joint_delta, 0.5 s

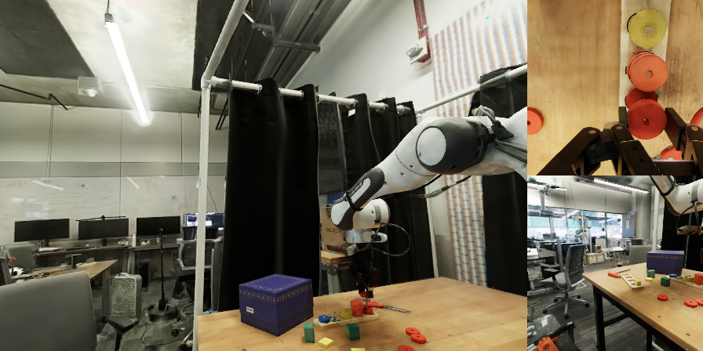R joints -15 30 1 -90 -2 119 85, 669 -169 79, -1 0 -100, 99 -15 -1, 36. Camera -44 499 369, 91 -40 14, -40 -92 -5

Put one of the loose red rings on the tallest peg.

R497504502506503500497464
